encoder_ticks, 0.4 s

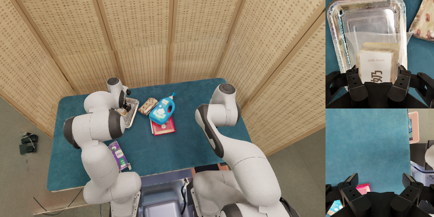R joints -1 -41 0 -154 -1 112 46, 326 -260 303, -1 -1 -100, -100 4 1, 85. L joints 10 19 -6 -126 3 145 -21, 556 285 90, 0 0 -100, -39 -92 0, 60. Camera -107 36 1233, 50 -3 -87, -4 -100 1
2038,1579,2047,297,2041,3327,2569,85,2164,2262,1978,612,2084,3696,1812,60

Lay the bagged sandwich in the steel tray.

2038,1579,2047,297,2041,3327,2569,85,2159,2381,1998,682,2094,3745,1807,60
